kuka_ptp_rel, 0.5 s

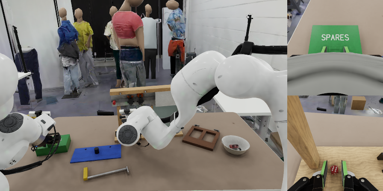R joints 20 33 29 -107 -109 135 126, 586 66 33, 85 8 -52, 9 -100 -1, 33. L joints 68 -21 -61 -170 26 207 -38, 476 435 60, 68 12 -72, 18 -98 0, 45. Camera -268 -27 581, 93 1 -37, -1 -100 -4

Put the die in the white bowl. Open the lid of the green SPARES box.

R: PTP_REL {A1 -0.04, A2 -0.20, A3 -0.05, A4 -0.05, A5 0.21, A6 0.30, A7 -0.24}
R: GRIP(0.4)
L: GRIP(0.5)
